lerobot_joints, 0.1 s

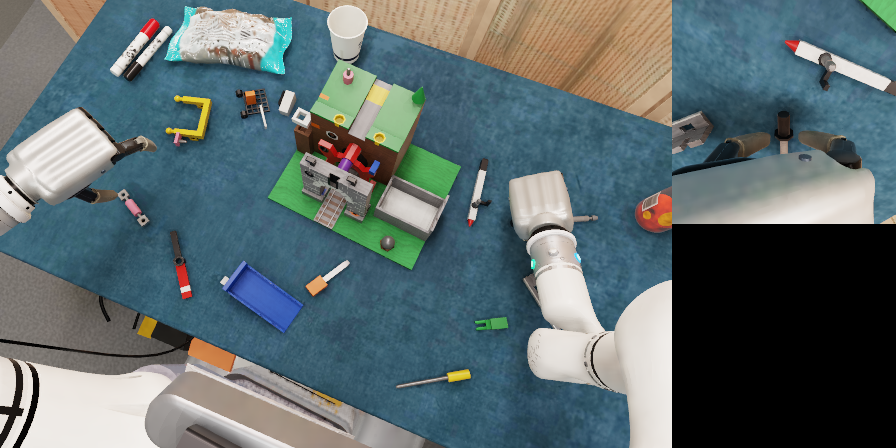R joints 65 -94 -26 -69 -35 63 -26, 477 -249 47, 9 -18 -98, 89 46 0, 27, tips -4 72 125, -2 123 132, -9 86 77, -27 86 72, -46 90 69. L joints 7 -61 -13 -100 118 71 21, 259 326 186, 34 -16 -93, 84 -39 37, 82, tips -3 48 136, -2 147 144, 10 86 85, 28 87 81, 46 93 78. Camera 132 -46 767, 28 11 -95, 39 -92 0
{"right_j1.pos": 64.5, "right_j2.pos": -94.5, "right_j3.pos": -26.3, "right_j4.pos": -68.6, "right_j5.pos": -34.7, "right_j6.pos": 63.1, "right_j7.pos": -26.4, "right_grip.pos": 29, "right_thumb_x.pos": -3.8, "right_thumb_y.pos": 72.2, "right_thumb_z.pos": 125.0, "right_index_x.pos": -2.3, "right_index_y.pos": 123.5, "right_index_z.pos": 131.8, "right_middle_x.pos": -8.9, "right_middle_y.pos": 86.0, "right_middle_z.pos": 77.1, "right_ring_x.pos": -26.8, "right_ring_y.pos": 85.6, "right_ring_z.pos": 72.1, "right_little_x.pos": -45.8, "right_little_y.pos": 90.4, "right_little_z.pos": 68.8, "left_j1.pos": 7.1, "left_j2.pos": -61.3, "left_j3.pos": -12.9, "left_j4.pos": -99.9, "left_j5.pos": 117.6, "left_j6.pos": 70.9, "left_j7.pos": 20.7, "left_grip.pos": 87, "left_thumb_x.pos": -3.0, "left_thumb_y.pos": 47.9, "left_thumb_z.pos": 135.5, "left_index_x.pos": -2.2, "left_index_y.pos": 146.9, "left_index_z.pos": 143.8, "left_middle_x.pos": 9.7, "left_middle_y.pos": 85.8, "left_middle_z.pos": 85.1, "left_ring_x.pos": 27.7, "left_ring_y.pos": 87.1, "left_ring_z.pos": 80.6, "left_little_x.pos": 46.3, "left_little_y.pos": 93.3, "left_little_z.pos": 77.9}

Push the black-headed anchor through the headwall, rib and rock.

{"right_j1.pos": 63.1, "right_j2.pos": -97.4, "right_j3.pos": -26.7, "right_j4.pos": -63.7, "right_j5.pos": -35.2, "right_j6.pos": 61.9, "right_j7.pos": -25.7, "right_grip.pos": 26, "right_thumb_x.pos": -3.9, "right_thumb_y.pos": 72.8, "right_thumb_z.pos": 124.8, "right_index_x.pos": -2.2, "right_index_y.pos": 122.7, "right_index_z.pos": 131.6, "right_middle_x.pos": -8.9, "right_middle_y.pos": 86.0, "right_middle_z.pos": 77.0, "right_ring_x.pos": -26.8, "right_ring_y.pos": 85.6, "right_ring_z.pos": 72.1, "right_little_x.pos": -45.8, "right_little_y.pos": 90.4, "right_little_z.pos": 68.8, "left_j1.pos": 7.1, "left_j2.pos": -61.3, "left_j3.pos": -12.9, "left_j4.pos": -99.9, "left_j5.pos": 117.6, "left_j6.pos": 70.9, "left_j7.pos": 20.7, "left_grip.pos": 94, "left_thumb_x.pos": -3.0, "left_thumb_y.pos": 48.0, "left_thumb_z.pos": 135.6, "left_index_x.pos": -2.2, "left_index_y.pos": 146.7, "left_index_z.pos": 143.8, "left_middle_x.pos": 9.7, "left_middle_y.pos": 85.8, "left_middle_z.pos": 85.1, "left_ring_x.pos": 27.7, "left_ring_y.pos": 87.1, "left_ring_z.pos": 80.6, "left_little_x.pos": 46.3, "left_little_y.pos": 93.3, "left_little_z.pos": 77.9}
